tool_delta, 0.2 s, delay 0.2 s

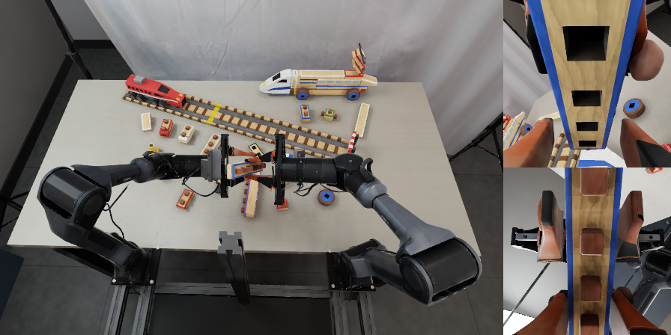R -12 635 367, -94 27 20, -1 58 -82, 31. L -12 690 406, 98 16 8, -3 59 -81, 50. Camera 903, -1 86 50, 100 2 0

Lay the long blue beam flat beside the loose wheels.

R497501498500499498487 L494488436515474509502
